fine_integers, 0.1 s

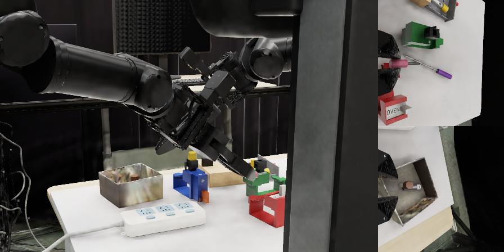R 391 32 114, 22 70 -68, 96 -29 1, 25. L 223 -107 80, 5 -77 -64, -100 -6 0, 12. Camera -599 405 400, 89 -40 -21, -41 -91 0
39057,3206,11384,-20215,-14968,-8877,2502,22345,-10683,8010,17639,-16536,8256,1215

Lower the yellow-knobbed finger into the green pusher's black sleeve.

38896,-2384,13459,-20567,-15713,-8126,2511,22361,-10690,8033,17647,-16542,8256,0
